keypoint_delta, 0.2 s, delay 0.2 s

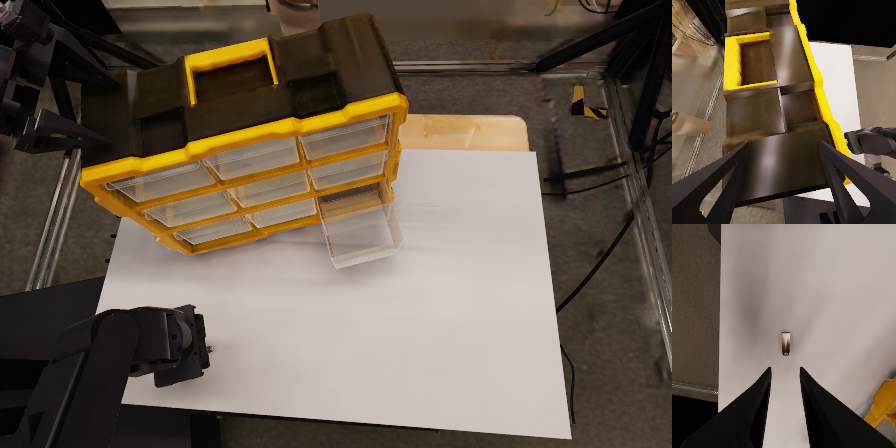R -265 655 38, 3 100 1, -25 0 97, 32. L -298 373 289, 67 74 4, 7 0 -100, 80. Camera 703, -6 93 35, 100 7 0

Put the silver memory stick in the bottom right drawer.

R498526501497499493495500502 L502508500494505497494504506
